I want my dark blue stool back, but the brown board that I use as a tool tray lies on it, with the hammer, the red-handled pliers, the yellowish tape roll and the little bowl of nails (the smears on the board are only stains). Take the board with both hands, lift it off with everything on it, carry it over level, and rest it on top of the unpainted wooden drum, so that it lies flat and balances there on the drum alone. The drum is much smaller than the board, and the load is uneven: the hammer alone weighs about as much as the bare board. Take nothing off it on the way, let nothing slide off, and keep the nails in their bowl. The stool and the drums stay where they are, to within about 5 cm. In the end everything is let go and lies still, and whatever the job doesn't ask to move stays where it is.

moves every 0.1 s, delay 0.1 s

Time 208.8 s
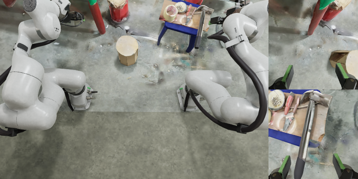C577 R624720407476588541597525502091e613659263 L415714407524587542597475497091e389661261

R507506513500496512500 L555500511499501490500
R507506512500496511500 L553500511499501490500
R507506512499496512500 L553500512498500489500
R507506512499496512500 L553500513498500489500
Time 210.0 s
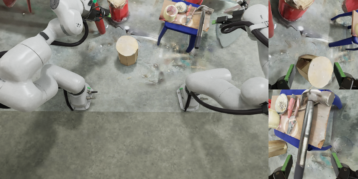C577 R630729412447577536583555505085e627652277 L455718415549579537586449494085e382647283

R506505508498496512500 L548504518499502489500
R505504507499496511500 L543503517499502490500
R506504507499496512494 L544505519499502490494
R506504507499495513494 L546505520499502489494
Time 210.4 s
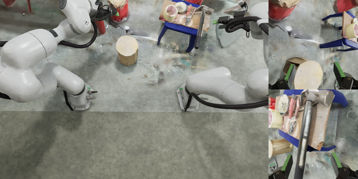C577 R631732414437570533575566505083e632650285 L469720419558574534580440494083e383643296

R506503507499496512500 L541504519500502491500
R507504508499496512500 L542506520500502491500
R506504508499496512500 L544506522500502490500
R506503507499496511500 L539505520500502491500
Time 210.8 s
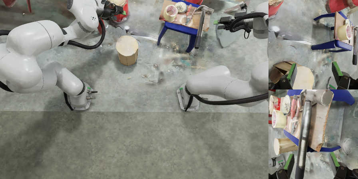C577 R632734415428562531566575505078e637649291 L481722423566568532573432494079e386640308

R506504507499496511494 L541506523500502491494
R506504507499496512494 L542507525500502490494
R506503507499496511500 L537505522500502491500
R506503507499496511500 L540507523500502491500
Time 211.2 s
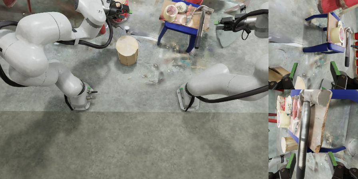C577 R634737416420554528557582505072e641649299 L491725428573561530566425494073e393639319

R506502507499496512500 L543507523500503490500
R505501506500497510500 L537505520500503491500
R506501506500497512494 L539507522500503490494
R505501506500497513494 L541508524499503489494
